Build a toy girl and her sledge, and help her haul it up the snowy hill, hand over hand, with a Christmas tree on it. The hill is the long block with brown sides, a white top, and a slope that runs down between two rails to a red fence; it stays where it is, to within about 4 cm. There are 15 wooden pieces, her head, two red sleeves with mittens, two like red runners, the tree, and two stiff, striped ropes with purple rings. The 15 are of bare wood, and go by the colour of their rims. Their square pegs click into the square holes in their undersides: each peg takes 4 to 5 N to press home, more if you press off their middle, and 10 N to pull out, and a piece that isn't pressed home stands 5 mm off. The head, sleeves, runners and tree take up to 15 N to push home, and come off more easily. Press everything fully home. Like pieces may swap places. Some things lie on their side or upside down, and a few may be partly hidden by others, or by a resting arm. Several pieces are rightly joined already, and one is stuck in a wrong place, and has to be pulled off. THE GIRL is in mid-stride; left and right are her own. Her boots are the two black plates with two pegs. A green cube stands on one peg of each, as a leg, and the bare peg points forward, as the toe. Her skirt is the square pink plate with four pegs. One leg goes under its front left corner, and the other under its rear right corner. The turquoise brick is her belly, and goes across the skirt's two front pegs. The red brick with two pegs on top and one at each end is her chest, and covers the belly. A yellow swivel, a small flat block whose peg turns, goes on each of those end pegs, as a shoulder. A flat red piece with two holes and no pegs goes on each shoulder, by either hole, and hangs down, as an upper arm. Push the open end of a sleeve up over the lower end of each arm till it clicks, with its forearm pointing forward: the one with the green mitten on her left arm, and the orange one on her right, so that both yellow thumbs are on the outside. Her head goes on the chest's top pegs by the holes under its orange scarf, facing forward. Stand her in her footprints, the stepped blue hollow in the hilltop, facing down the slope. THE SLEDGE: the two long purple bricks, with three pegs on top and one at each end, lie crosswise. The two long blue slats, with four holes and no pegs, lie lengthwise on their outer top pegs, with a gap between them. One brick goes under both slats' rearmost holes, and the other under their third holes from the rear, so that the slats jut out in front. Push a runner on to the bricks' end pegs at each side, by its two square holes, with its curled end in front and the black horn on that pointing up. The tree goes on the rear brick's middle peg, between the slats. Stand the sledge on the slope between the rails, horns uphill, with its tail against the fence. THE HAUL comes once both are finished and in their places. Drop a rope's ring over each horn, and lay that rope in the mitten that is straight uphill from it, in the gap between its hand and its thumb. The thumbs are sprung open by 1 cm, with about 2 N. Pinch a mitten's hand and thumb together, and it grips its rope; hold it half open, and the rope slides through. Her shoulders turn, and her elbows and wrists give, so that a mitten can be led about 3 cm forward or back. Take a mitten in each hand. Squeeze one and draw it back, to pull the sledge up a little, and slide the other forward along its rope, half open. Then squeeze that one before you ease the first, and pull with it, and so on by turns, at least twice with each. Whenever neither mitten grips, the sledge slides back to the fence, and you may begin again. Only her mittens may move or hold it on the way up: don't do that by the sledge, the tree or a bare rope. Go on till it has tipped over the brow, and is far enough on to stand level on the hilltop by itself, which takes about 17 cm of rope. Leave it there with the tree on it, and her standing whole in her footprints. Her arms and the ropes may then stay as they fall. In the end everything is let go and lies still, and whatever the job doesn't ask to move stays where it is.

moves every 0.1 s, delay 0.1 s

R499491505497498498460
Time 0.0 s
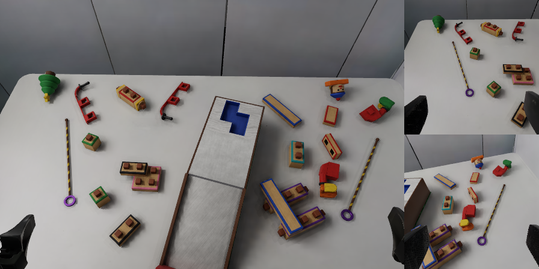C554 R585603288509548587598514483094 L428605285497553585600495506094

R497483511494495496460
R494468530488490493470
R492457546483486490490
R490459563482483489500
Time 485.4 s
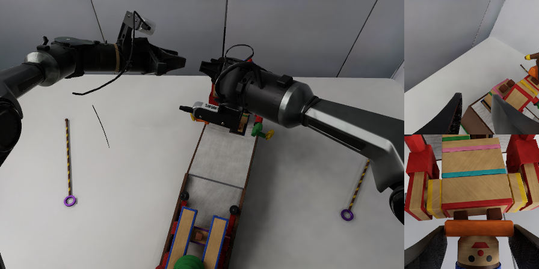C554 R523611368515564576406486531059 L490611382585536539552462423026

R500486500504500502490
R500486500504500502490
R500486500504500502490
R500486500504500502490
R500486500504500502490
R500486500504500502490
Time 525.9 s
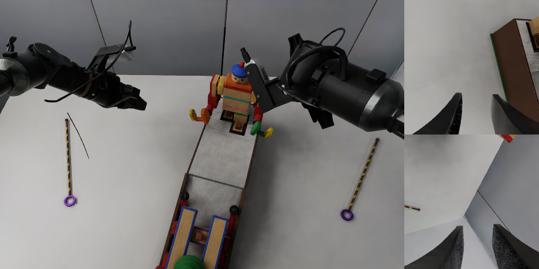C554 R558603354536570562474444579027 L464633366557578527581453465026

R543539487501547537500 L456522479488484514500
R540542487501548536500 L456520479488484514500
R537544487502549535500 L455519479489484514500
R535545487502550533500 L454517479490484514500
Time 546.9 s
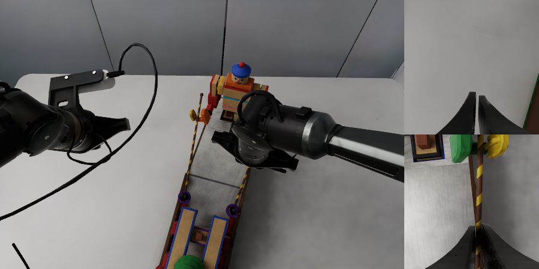C554 R530637331512595529592501460004 L452618333502587550597486520000

R501503502
R501502502
R501502502
R500502501
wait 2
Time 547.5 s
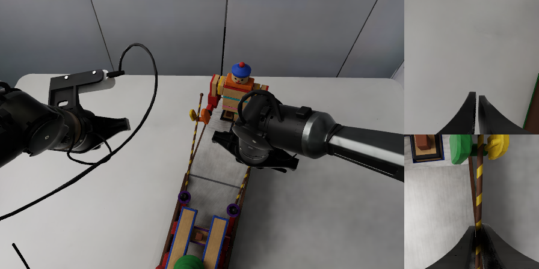C554 R530638331512595529592501460004 L452618333502587550597486520000

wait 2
R500501500500499499521
R500501500500499499521
R500500500500499500514
hold
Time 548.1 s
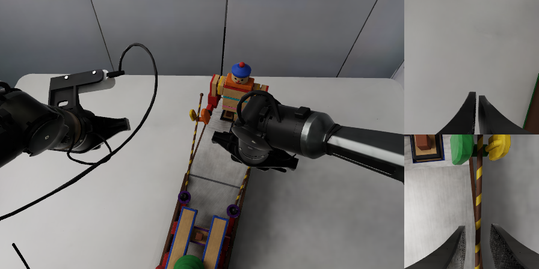C554 R530638332512595529592500461022 L452618333502587550597486520000

hold
hold
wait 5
R499493498 L508500506498502499540
R499487496 L516499511495505498540
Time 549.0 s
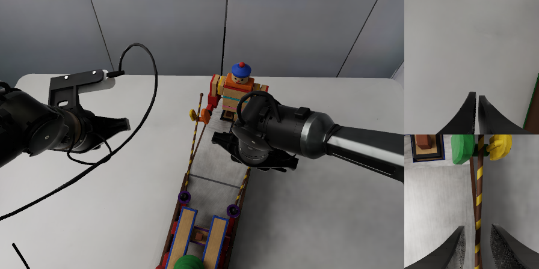C554 R530638332512595529592500461023 L452618333503587550597486520005

R500475494499499504535 L535497522492511495540
R501464494498498508535 L549497530488516493527
R506466502498496515521 L559499534488520491514
R512473512499495520500 L563500534488522489505
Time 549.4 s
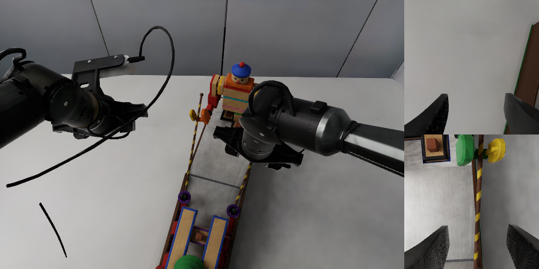C554 R530631331506596529593505463056 L463616340513590542598481509055

R517478523504495523500 L565502532490525487500
R518480529509495524500 L567503530491526485500
R514487531512497520500 L564508527494525486500
R510494532513499516500 L560512524496522487500
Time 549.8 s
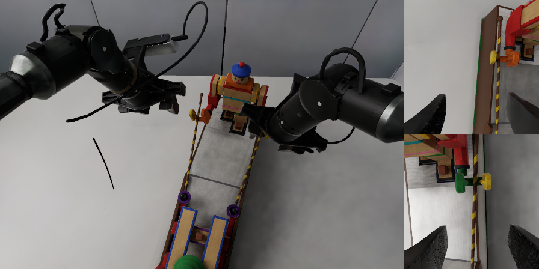C554 R537625338483593532590528467058 L485617351535590527594467487058

R503501523509500509500 L542516515498515491500
R497505515505500505500 L526517507498508495500
R496503507502500503500 L514512502499504498500
R497503504 L509505502
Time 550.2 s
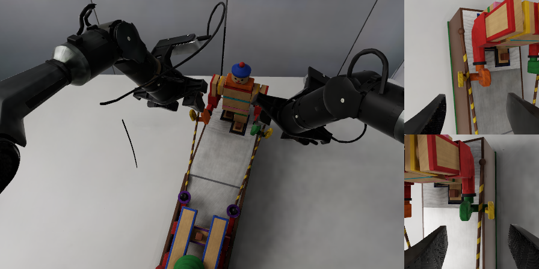C554 R539625344474587541587540471058 L496622356546587517587458476058

R497502502 L505501503500500500500
R498501502 L502501503
R498501501 L502501503
R498501501 L502502502
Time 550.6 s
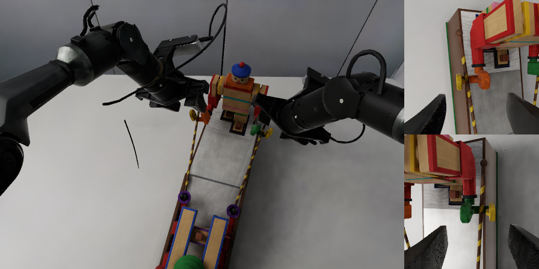C554 R539626345473587541587540472058 L497622356547587518587458475058

R498501501 L502502501
R498500502 L502502501
R498501501 L502502501
R498500501 L502502501
R498500501 L502502501
R498500501 L502501501
